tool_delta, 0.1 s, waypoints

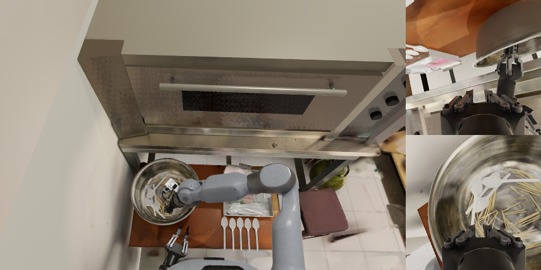R -147 1244 295, -40 91 -1, 51 23 83, 17. L -47 1127 194, 33 22 92, -89 -24 38, 24. Camera 1316, 2 87 50, 100 -2 0

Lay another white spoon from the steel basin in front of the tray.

R503497503500500503501 L500500500500500500501
